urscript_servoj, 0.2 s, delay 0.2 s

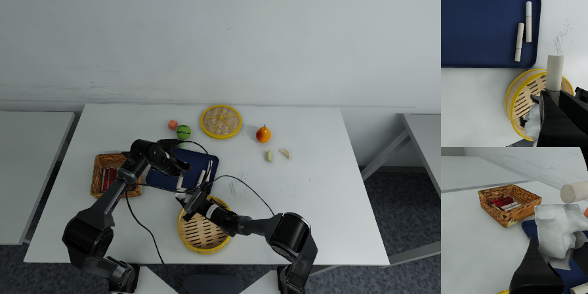R joints 57 103 -42 5 -43 -8, 259 100 153, 54 80 -25, 84 -54 9, 43. L joints -23 92 -86 -15 72 -13, 313 104 222, 15 -33 -93, -16 -94 31, 14. Camera -103 -31 1045, 54 -1 -84, 1 -100 2
servoj([1.0002, 1.8063, -0.7399, 0.0796, -0.7503, -0.1391]) # right
rq_move(146) # right
servoj([-0.3989, 1.6126, -1.5019, -0.2557, 1.2597, -0.2271]) # left
rq_move(219) # left

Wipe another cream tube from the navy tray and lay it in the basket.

servoj([0.9705, 1.7756, -0.7716, 0.0581, -0.7005, -0.1289]) # right
rq_move(158) # right
rq_move(255) # left
